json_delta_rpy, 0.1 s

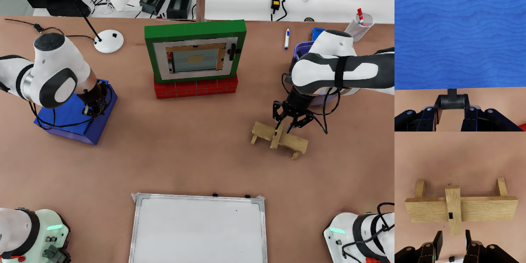R 350 -307 119, -38 15 -91, -37 -93 0, 38. L 417 350 119, 1 -2 -100, 97 -25 2, 33. Camera 0 2 927, 38 0 -93, 1 -100 1

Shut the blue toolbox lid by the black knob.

{"right": {"position": {"x": 0.2, "y": -0.4, "z": -0.1}, "grip": 0.43}, "left": {"position": {"x": 0.0, "y": -0.1, "z": -2.0}, "rotation": {"roll": -0.1, "pitch": 0.1, "yaw": 0.0}, "grip": 0.00}}
